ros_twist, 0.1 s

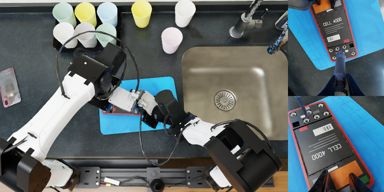R 245 14 25, 34 70 -63, 89 -45 -2, 26. L 252 109 142, 2 -1 -100, -91 42 -2, 14. Camera 55 -14 887, 26 1 -96, 0 -100 -1

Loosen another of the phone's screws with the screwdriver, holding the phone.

right_twist: {linear: {x: 0.002, y: 0.002, z: -0.025}, angular: {x: 0.00, y: 0.00, z: 0.00}}
right_gripper: {position: 0.026}
left_twist: {linear: {x: 0.001, y: 0.009, z: -0.015}, angular: {x: 0.02, y: 0.03, z: -0.01}}
left_gripper: {position: 0.000}
